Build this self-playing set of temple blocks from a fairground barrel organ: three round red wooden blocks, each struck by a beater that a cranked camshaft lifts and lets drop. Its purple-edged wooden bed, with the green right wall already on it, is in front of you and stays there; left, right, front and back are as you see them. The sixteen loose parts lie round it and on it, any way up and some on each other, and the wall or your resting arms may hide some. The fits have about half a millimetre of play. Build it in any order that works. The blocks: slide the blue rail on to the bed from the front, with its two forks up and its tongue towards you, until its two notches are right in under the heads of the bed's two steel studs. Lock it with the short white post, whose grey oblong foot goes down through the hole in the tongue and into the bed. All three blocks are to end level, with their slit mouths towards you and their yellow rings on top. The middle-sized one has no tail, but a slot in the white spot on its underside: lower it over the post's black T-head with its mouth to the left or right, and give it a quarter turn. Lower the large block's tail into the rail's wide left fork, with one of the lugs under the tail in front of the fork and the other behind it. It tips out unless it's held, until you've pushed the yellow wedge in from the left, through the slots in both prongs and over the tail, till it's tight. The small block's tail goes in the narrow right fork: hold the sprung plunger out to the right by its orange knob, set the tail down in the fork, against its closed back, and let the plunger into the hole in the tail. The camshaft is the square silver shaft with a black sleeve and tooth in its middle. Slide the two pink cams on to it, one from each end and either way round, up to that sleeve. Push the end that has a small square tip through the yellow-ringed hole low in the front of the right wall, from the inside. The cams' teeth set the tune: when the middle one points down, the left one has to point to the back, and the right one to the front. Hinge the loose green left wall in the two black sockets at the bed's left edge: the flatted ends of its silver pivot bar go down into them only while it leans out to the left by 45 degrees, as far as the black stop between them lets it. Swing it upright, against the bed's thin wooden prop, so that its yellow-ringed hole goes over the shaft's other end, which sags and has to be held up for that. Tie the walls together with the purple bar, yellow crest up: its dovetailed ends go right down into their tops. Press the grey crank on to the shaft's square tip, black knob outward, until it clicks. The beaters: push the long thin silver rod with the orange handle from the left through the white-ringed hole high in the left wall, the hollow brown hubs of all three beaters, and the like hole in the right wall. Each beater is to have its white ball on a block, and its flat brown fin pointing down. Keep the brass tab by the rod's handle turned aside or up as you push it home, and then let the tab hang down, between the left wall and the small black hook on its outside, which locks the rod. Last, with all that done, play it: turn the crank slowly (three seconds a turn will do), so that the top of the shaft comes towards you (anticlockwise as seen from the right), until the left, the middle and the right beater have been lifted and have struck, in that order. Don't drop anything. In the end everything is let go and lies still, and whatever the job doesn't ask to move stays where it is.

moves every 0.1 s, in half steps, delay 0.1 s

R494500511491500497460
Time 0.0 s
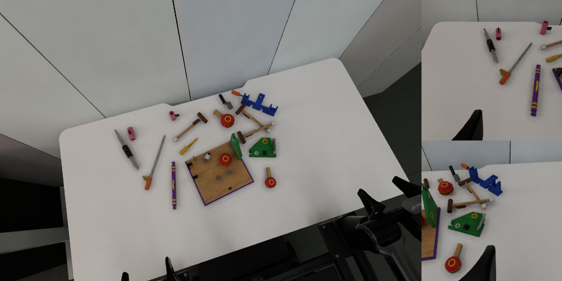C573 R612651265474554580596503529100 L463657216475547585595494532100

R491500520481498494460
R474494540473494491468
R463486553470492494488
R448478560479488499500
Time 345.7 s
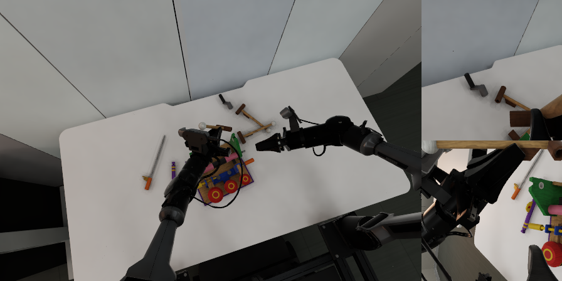C573 R538666295412547492543585531039 L510668310544533584588466467008

L541472453520526511493
L542474451520526511493
L538476456518524510493
L530478462515520507493
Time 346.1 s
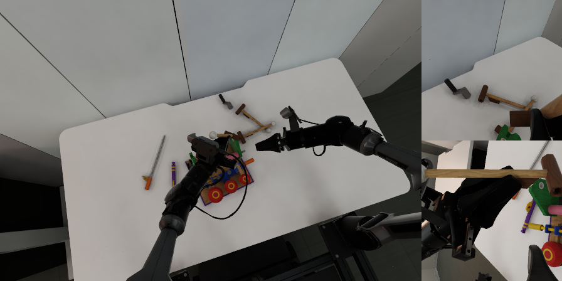C573 R538666295412547492543585531039 L516666302554530579584474453008

L524480468513516505493
L520482473511514504493
L516482478509512503493
L515484480509510503493
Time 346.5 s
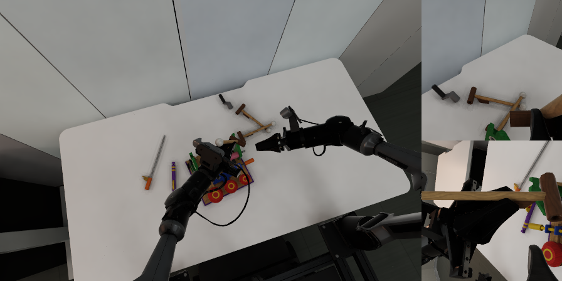C573 R538666295412547492543585531039 L520665298559528576581479445008

L515484480509510503493
L515484482508510501493
L512484483508508501493
L509486486506506500493
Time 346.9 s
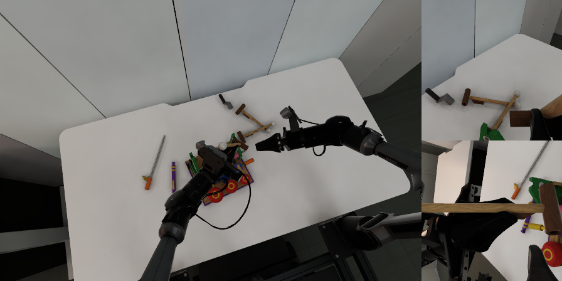C573 R538666295412547492543585531039 L522664295562527574578482441008

L505486491506504500493
L504486495506502500493
L503486497506502500493
L503486497
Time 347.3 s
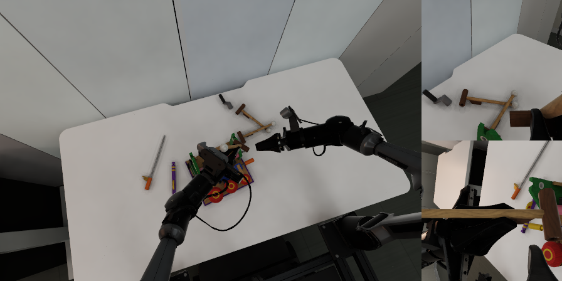C573 R538666295412547492543585531039 L522664294563527573578483439008

L503486497
L501490498
L500494500
hold
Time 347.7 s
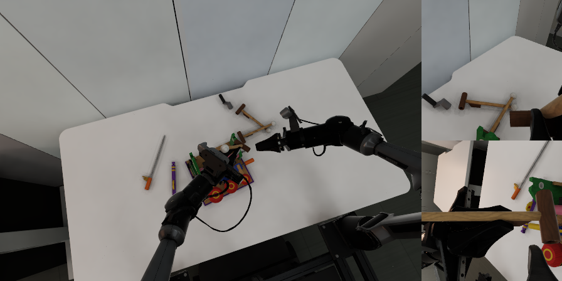C573 R538666295412547492543585531039 L523663294564526573577484438008

hold
hold
hold
R494502498
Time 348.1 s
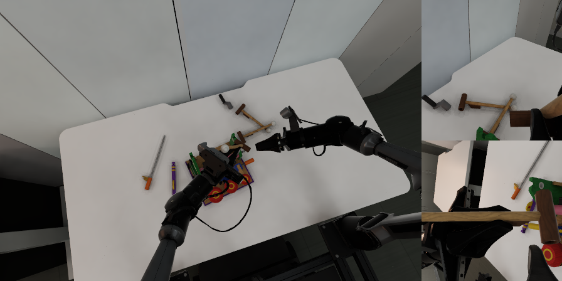C573 R538666295412547492543585531039 L523662294564525573577484438008

R490504499
R490506499
R487508502
R483512501501502498500
R485512501
